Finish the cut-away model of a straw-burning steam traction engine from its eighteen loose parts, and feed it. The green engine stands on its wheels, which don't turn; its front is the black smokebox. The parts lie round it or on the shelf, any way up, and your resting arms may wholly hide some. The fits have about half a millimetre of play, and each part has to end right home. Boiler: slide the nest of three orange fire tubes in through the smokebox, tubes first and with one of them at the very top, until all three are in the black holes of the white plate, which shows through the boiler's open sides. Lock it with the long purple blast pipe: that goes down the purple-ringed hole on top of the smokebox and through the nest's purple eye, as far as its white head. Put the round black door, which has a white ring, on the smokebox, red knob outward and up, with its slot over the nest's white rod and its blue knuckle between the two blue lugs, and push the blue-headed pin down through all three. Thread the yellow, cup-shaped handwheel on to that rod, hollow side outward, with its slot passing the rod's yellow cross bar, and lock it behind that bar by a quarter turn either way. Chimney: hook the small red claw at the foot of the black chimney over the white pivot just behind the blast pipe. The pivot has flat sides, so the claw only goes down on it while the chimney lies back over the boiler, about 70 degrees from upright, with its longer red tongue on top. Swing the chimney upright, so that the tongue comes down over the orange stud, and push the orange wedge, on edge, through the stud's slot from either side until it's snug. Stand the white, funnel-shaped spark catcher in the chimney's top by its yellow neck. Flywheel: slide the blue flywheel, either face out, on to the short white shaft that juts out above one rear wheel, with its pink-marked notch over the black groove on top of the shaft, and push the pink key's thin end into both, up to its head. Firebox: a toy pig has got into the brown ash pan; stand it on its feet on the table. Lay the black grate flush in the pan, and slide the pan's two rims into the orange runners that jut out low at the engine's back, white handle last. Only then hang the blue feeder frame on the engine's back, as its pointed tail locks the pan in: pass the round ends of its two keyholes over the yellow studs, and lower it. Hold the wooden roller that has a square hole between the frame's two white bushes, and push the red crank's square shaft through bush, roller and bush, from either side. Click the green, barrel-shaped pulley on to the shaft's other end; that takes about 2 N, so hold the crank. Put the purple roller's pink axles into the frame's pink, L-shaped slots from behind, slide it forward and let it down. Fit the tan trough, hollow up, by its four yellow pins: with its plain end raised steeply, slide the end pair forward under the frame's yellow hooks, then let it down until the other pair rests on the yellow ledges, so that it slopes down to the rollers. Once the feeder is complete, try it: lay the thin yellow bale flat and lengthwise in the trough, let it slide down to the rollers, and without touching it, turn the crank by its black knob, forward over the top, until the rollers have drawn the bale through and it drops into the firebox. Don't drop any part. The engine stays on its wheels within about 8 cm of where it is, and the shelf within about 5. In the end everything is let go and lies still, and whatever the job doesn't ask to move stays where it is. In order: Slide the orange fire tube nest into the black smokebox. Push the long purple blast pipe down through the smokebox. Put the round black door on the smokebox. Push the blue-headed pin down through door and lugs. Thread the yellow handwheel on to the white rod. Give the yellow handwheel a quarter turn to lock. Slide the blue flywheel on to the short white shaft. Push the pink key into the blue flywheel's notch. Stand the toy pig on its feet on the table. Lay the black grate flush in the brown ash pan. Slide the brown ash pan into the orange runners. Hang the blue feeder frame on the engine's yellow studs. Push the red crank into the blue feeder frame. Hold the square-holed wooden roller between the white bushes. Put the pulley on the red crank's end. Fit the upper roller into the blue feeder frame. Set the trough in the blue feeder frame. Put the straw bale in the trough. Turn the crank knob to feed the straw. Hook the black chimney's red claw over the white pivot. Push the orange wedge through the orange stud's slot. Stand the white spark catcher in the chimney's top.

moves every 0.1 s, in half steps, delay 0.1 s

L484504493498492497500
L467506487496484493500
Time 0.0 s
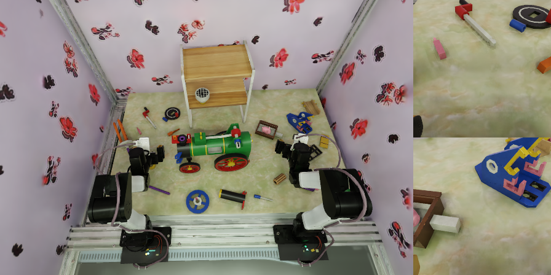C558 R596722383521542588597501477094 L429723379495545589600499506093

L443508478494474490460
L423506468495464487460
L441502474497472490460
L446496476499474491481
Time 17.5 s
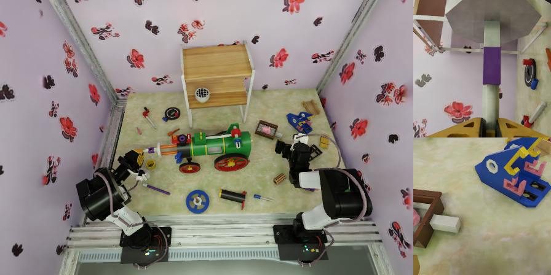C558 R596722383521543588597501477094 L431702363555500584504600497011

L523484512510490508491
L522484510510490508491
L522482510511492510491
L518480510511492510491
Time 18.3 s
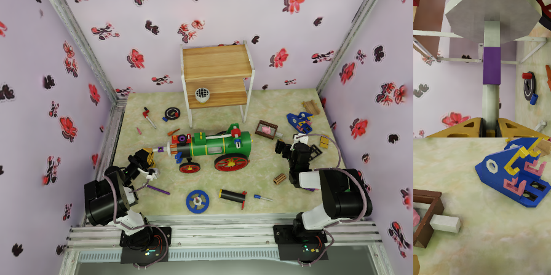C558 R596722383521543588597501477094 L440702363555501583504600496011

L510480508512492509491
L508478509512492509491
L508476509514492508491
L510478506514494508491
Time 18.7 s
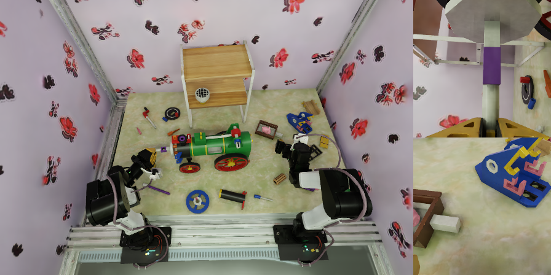C558 R596722383521543588597501477094 L443703364555502584504600495011

L509478504514494508491
L508476505514496508491
L501472506515494510491
L499472505515494510491
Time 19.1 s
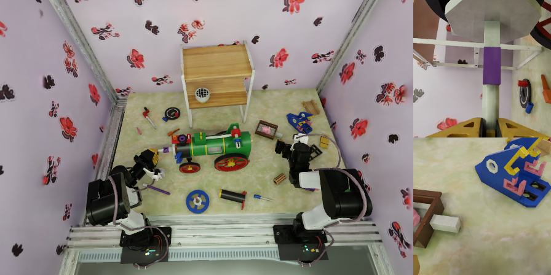C558 R596722383521543588597501477094 L445703364555503583504600494011

L496472505515494510491
L496476505514494508491
L496478505514496508491
L496478505514496508491
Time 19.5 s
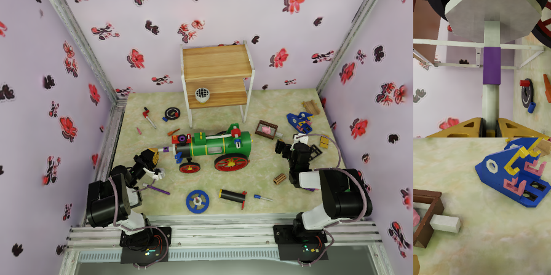C558 R596722383521543588597501477094 L445703364555502584504600495011

L498478504513496506491
L499478503513496506491
L499480503510498506491
L498486501506500503491
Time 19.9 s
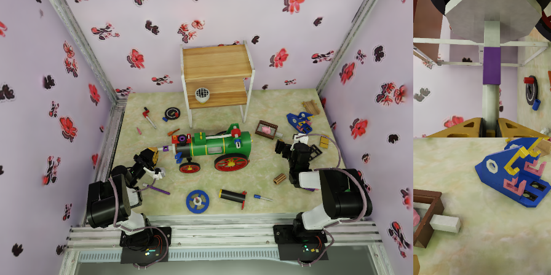C558 R596722383521543588597501477094 L444701364553500585501600499011

L498492501
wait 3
L505500501
L512500500
L516502500501502502491
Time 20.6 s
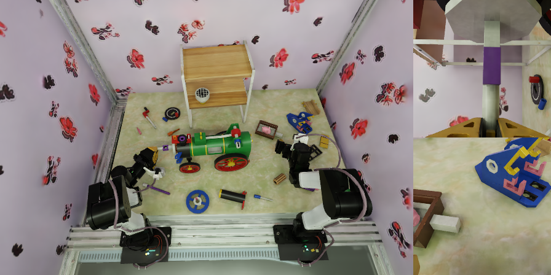C558 R596722383521543588597501477094 L445700364553500585500600500011

L514502501
L514502501
L514502501
L517502502
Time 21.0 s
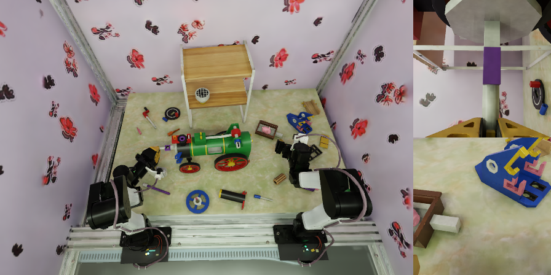C558 R596722383521543588597501477094 L447700364555499584500600501011

L512504500
L512504500
L512504500
L516504500
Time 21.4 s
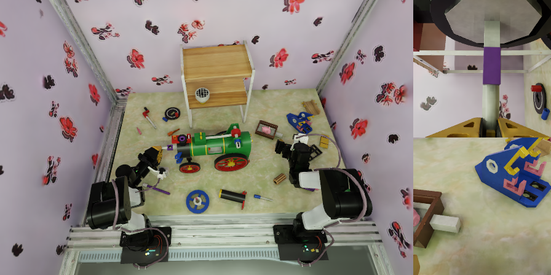C558 R596722383521543588597501477094 L450700365555499583499600502011

L512504500
L512504500
L513504499
L516504500498498497491
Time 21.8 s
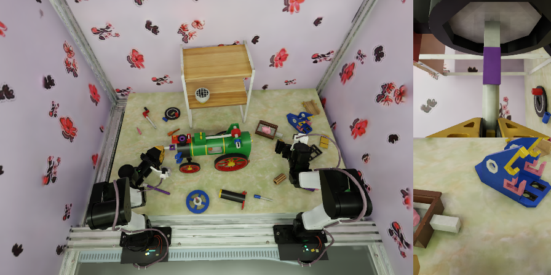C558 R596722383521543588597501477094 L452700365555499584499600502011

L512506500
L512504500
L513504499
L516504500
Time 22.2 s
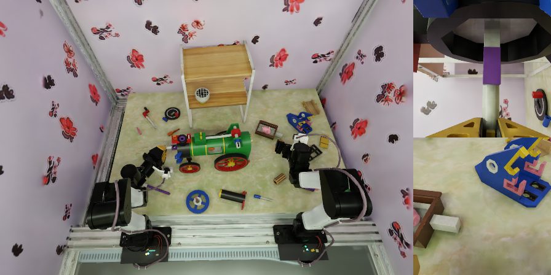C558 R596722383521543588597501477094 L454700365555499583499600502011

L512504500
L512504500
L513504499
L518504499
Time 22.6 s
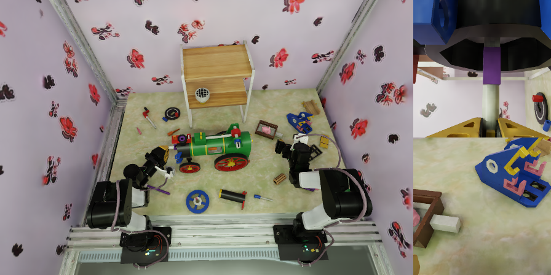C558 R596722383521543588597501477094 L457700365555499583499600502011

L512504500
L504504500
L500504500
L499504498
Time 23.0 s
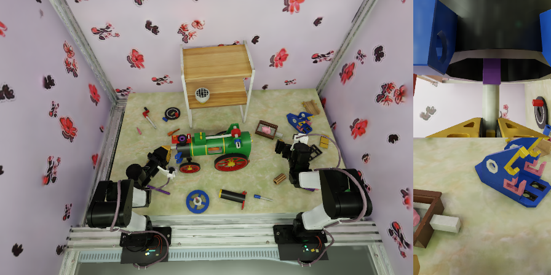C558 R596722383521543588597501477094 L458700365555499583499600502011

L499504498
L499504498
L499504498
hold
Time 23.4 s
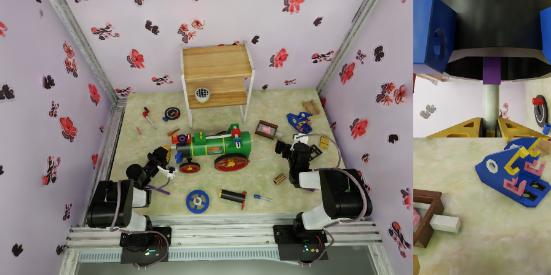C558 R596722383521543588597501477094 L458700365554499584499600502011

hold
hold
hold
hold
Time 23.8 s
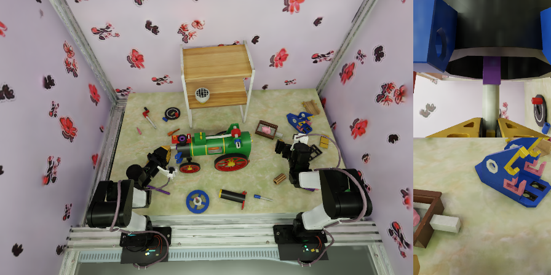C558 R596722383521543588597501477094 L458700365554499584500600501011

hold
L503502501
L504502502
L503502501
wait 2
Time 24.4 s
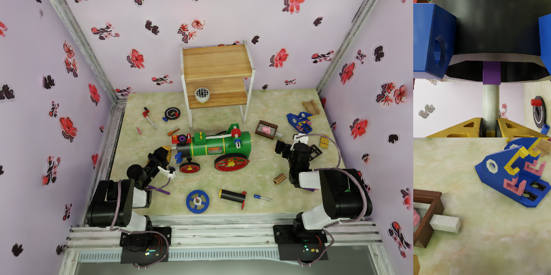C558 R596722383521543588597501477094 L459700365554499584500600501011

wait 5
L499502503
L499504503
L500502500
hold
L500494500
L500494500
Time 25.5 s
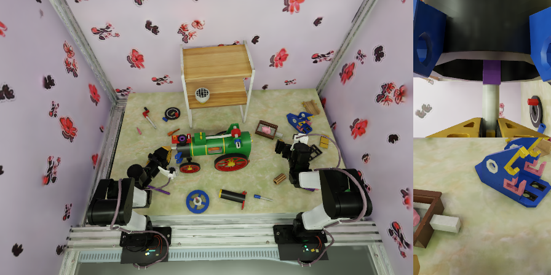C558 R596722383521543588597501477094 L459701365554500584500600500011

L500494500
L500494500
L500496500
hold
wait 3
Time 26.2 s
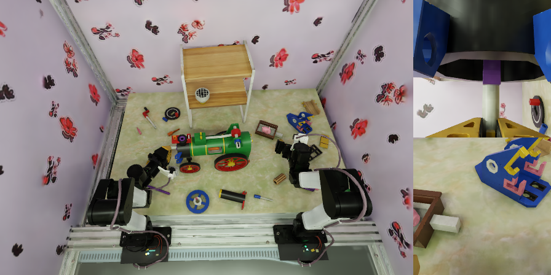C558 R596722383521543588597501477094 L459701365554499584500600501011

L498498501503502501491
L497496502
L497498502
hold
hold
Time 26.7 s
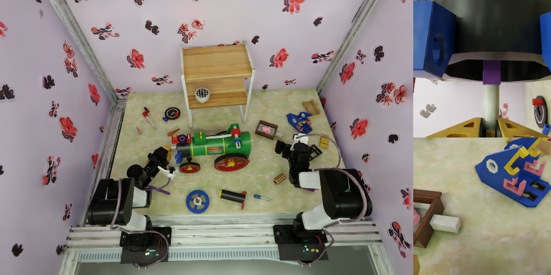C558 R596722383521543588597501477094 L458700365554498584500600502011

hold
L502502503
L505502501
L508500502
L506500503
L505500501
L506500503
L506500503
L508500502
L506498503
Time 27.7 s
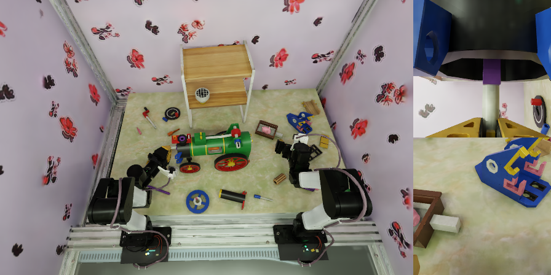C558 R596722383521543588597501477094 L459701365555499584500600501011

L506498503
L502498503
L502500503
L504500502
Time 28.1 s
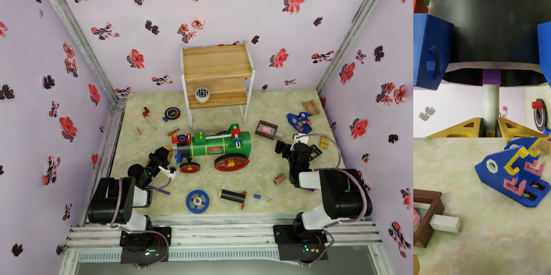C558 R596722383521543588597501477094 L460700365555498583500600502011

hold
L500500500
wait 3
L496502500
L488502500
L484502500
L487504501
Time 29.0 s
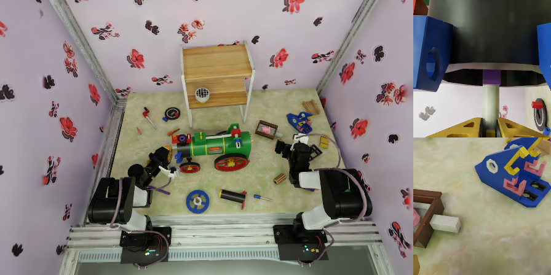C558 R596722383521543588597501477094 L459700366554498584500600502011

L493502500
hold
hold
hold
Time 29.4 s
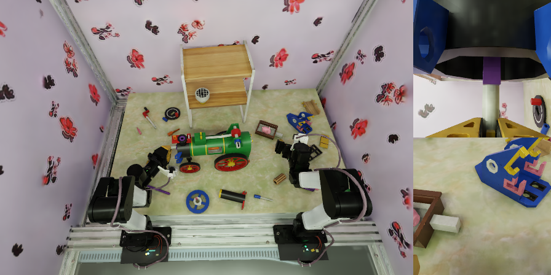C558 R596722383521543588597501477094 L458701366554499584500600501011

L501500497
L505500497498500501491
L505500497
L503500498
hold
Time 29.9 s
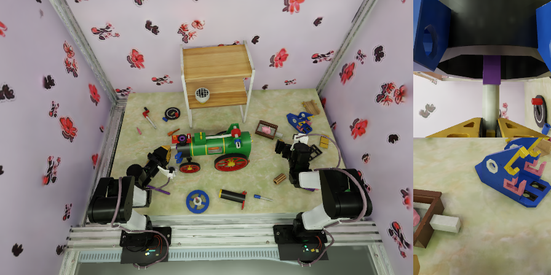C558 R596722383521543588597501477094 L458700366554498584500600502011

L502504499
L502504499
L502504499
L502504499
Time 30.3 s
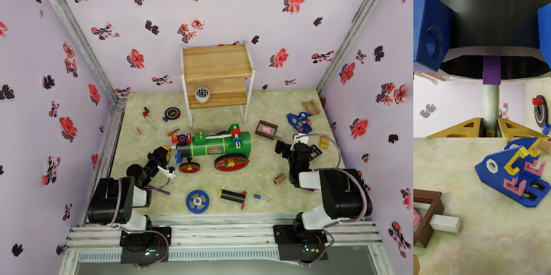C558 R596722383521543588597501477094 L458700366555498584500600502011

L502504499
L500504500
hold
hold
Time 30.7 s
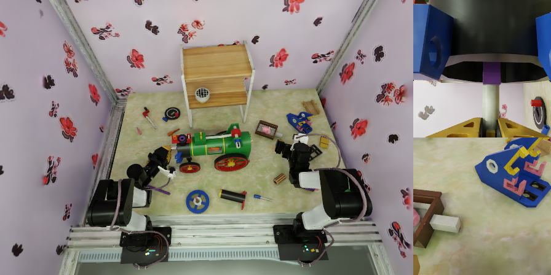C558 R596722383521543588597501477094 L459701365555499584500600501011

hold
hold
hold
hold
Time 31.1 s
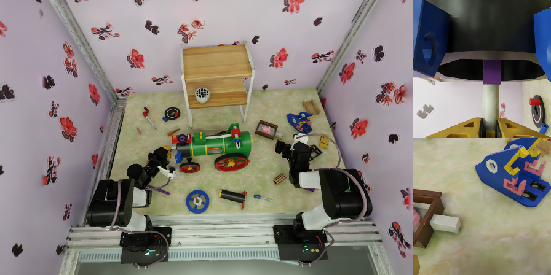C558 R596722383521543588597501477094 L458701366554500584500600500011

L500500500
L500502500
hold
hold
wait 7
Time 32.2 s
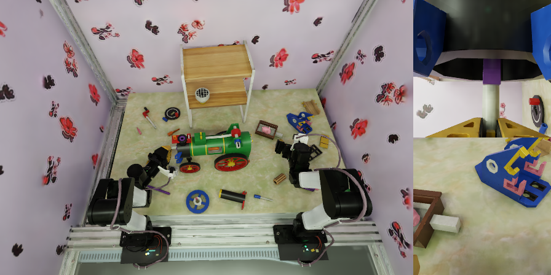C558 R596722383521543588597501477094 L458701366554500584500600501011

hold
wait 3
L498500501
L497498502502502499491
hold
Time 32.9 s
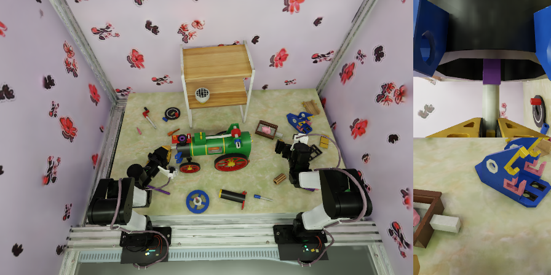C558 R596722383521543588597501477094 L458701366554499584500600501011

hold
hold
hold
L501498502
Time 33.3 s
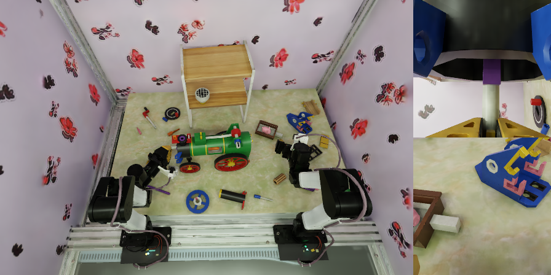C558 R596722383521543588597501477094 L458701366554499584500600502011

L503498501
L505498501
L505498501
L505498501
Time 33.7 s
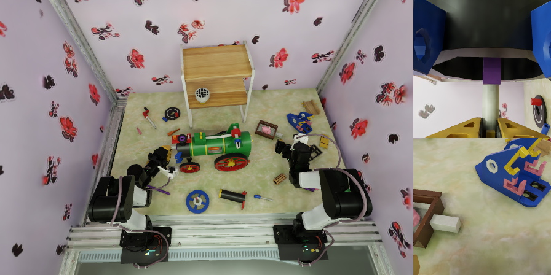C558 R596722383521543588597501477094 L458701366554499584500600502011

L504498502
L504498502
L504498502
L504498502
L504498502
L504498502
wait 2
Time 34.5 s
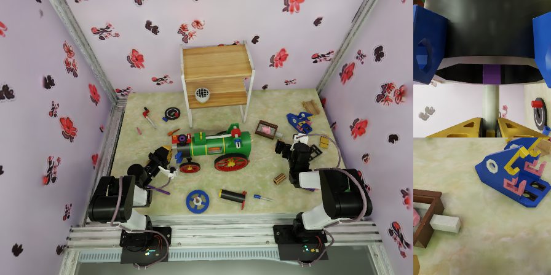C558 R596722383521543588597501477094 L459701366556498583500600502011

L501500502
hold
hold
hold
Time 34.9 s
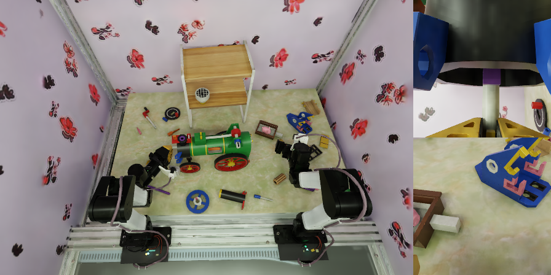C558 R596722383521543588597501477094 L460701366555498583500600502011

L501500502
L500500500
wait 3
L495500499
L487500498
L483500498
L487500498
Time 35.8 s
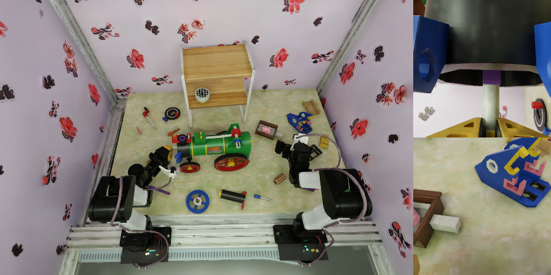C558 R596722383521543588597501477094 L459701366555498584500600502011

L494500497
L495500496
L495500496
L495500496
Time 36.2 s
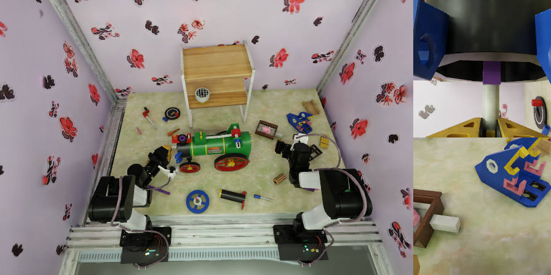C558 R596722383521543588597501477094 L459701366555498584500600502011

L498502497
hold
hold
hold
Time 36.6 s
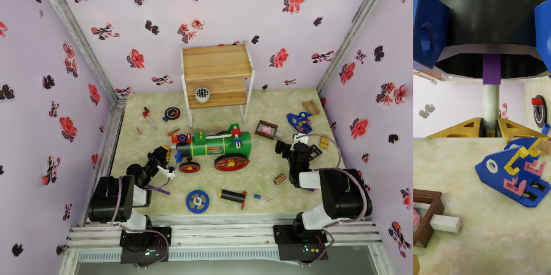C558 R596722383521543588597501477094 L458701366555498584500600502011

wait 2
L503500498
L508502498498502501491
L508502498
L506502499
L503502498
L503502498
L503502498
L503502498
L503502498
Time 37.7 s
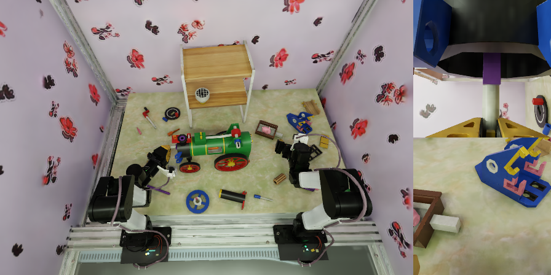C558 R596722383521543588597501477094 L458700366555498584500600502011

L503504498
L503504498
L502504499
hold
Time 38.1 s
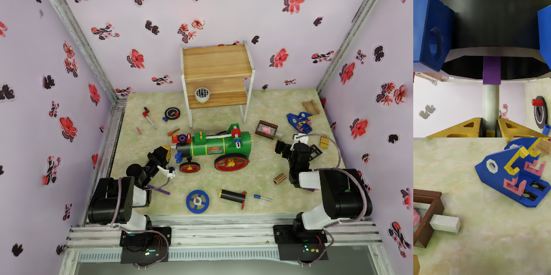C558 R596722383521543588597501477094 L458700366555499583500600501011

hold
hold
hold
L498502501
L499502503500502500491
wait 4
L501502502
L505500501
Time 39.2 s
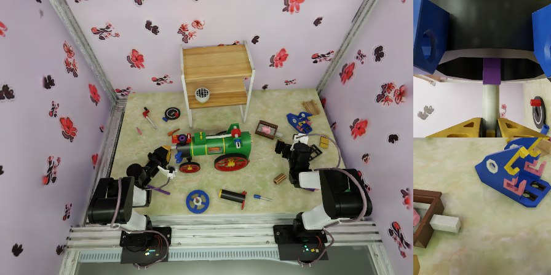C558 R596722383521543588597501477094 L458701366555500583500600501011

L505496501
L504496502
L504496502
L504496502
L504496502
L504496502
L504496502
L502496503
